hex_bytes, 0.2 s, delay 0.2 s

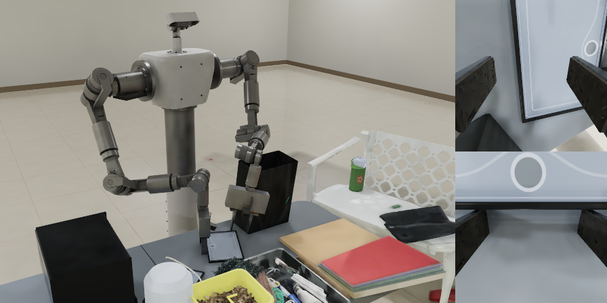R -100 1005 1622, -1 100 1, 13 1 -99, 77. L 48 941 1651, -24 97 -10, -97 -24 -8, 59. Camera 1020, 0 34 94, 100 0 0

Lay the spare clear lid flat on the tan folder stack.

8008008008008008002D68057D39347FB7FC7AB5C5
